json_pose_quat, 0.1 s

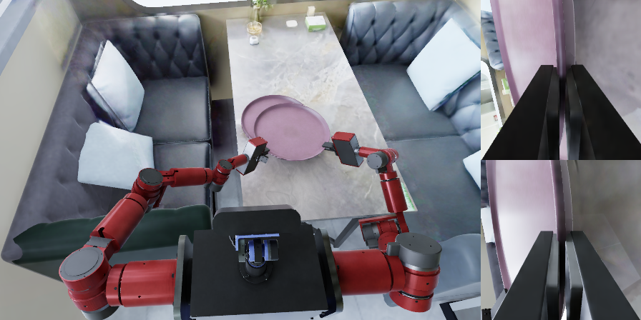R 579 -367 363, 61 58 -54, -32 -44 -84, 3. L 566 -93 368, 60 -62 -51, -36 37 -86, 3. Camera -151 31 1366, 56 -1 -83, -5 -100 -2
{"right": {"position": [0.579, -0.367, 0.363], "rotation": [0.432, -0.823, 0.304, -0.209], "gripper": 0.003}, "left": {"position": [0.566, -0.093, 0.368], "rotation": [0.185, -0.325, 0.807, -0.457], "gripper": 0.003}}

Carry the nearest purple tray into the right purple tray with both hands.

{"right": {"position": [0.589, -0.362, 0.364], "rotation": [0.434, -0.821, 0.308, -0.207], "gripper": 0.000}, "left": {"position": [0.575, -0.088, 0.368], "rotation": [0.186, -0.326, 0.806, -0.457], "gripper": 0.000}}
